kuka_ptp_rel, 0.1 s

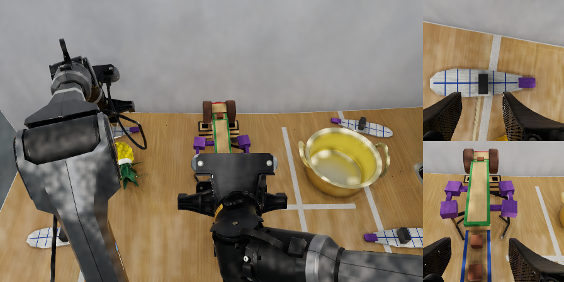R joints 65 74 -37 -59 53 102, 236 13 153, 76 2 -65, 2 -100 -1, 60. L joints 18 115 -88 -7 45 15, 455 302 67, 33 5 -94, 16 -99 0, 42. Camera -51 43 661, 60 0 -80, 0 -100 0

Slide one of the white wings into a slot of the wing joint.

R: PTP_REL {A1 -0.14, A2 -0.03, A3 0.06, A4 -0.20, A5 -0.17, A6 0.22}
L: PTP_REL {A1 0.00, A2 0.04, A3 -0.06, A4 0.00, A5 0.01, A6 -0.01}
L: GRIP(41.8)
